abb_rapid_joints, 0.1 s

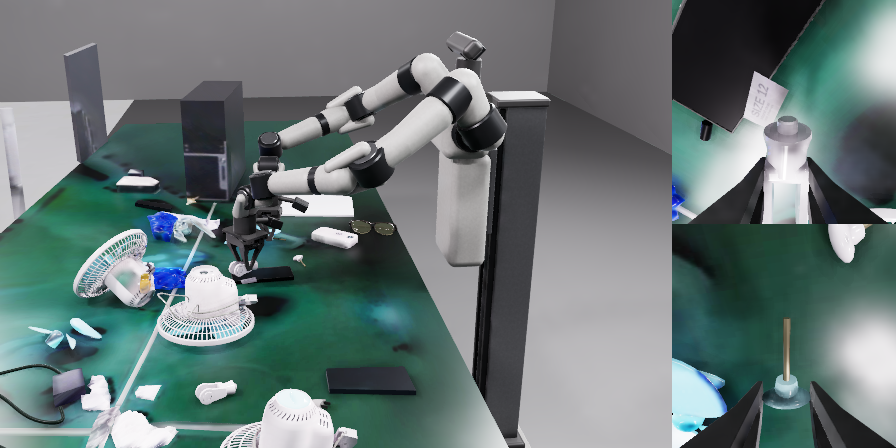R joints -49 41 -51 -75 -51 -57 -59, 466 -206 61, 0 2 -100, 15 99 2, 28. L joints -54 12 -59 -63 -35 -10 -75, 528 15 68, 2 -1 -100, -64 76 -2, 24. Camera 477 1802 824, -9 -93 -34, -100 10 0
T_ROB_R: MoveAbsJ [-49.2,41.3,-51.4,-75.2,-51.4,-57.1,-58.7], vmax, fine, tool0;
T_ROB_R: g_MoveTo 28.5;
T_ROB_L: MoveAbsJ [-54.2,11.9,-59.0,-63.4,-35.2,-10.2,-74.9], vmax, fine, tool0;
T_ROB_L: g_MoveTo 24.1;

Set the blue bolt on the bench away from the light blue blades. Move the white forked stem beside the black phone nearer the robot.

T_ROB_R: MoveAbsJ [-49.1,41.6,-51.9,-75.8,-51.3,-56.3,-59.1], vmax, fine, tool0;
T_ROB_R: g_MoveTo 0.0;
T_ROB_L: MoveAbsJ [-54.1,11.7,-59.2,-63.1,-34.8,-9.9,-76.0], vmax, fine, tool0;
T_ROB_L: g_MoveTo 0.0;
